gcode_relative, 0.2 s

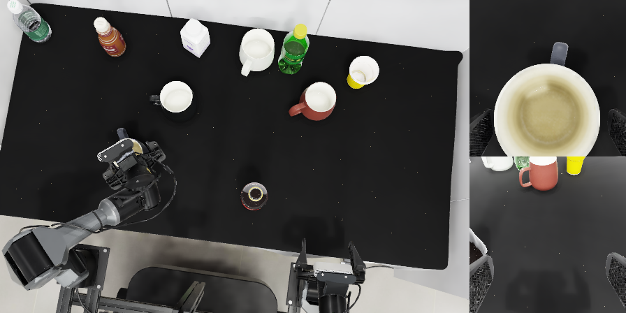R 104 -299 180, 86 2 -51, 3 -100 0, 100. L 277 191 79, 44 37 -82, 63 -78 -1, 100. Camera 122 -86 1299, 15 1 -99, 9 -100 0

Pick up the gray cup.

T2 G91 G1 X2.5 Y2.7 Z-6.7 A0.0 B-0.1 C-0.2 S99.8
